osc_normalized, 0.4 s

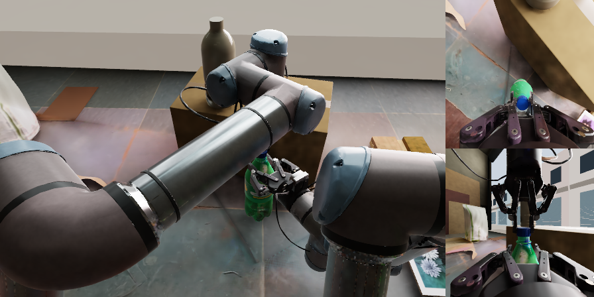R 585 -60 244, 83 56 0, 56 -83 0, 56. L 580 -63 299, 0 1 -100, 57 -82 0, 31. Camera -8 -3 866, 72 6 -69, 3 -100 -5

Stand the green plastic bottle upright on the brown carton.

[0.000, 0.000, 0.000, 0.000, 0.000, 0.000, 0.64, 0.000, 0.000, -0.021, 0.000, 0.000, 0.000, 0.99]
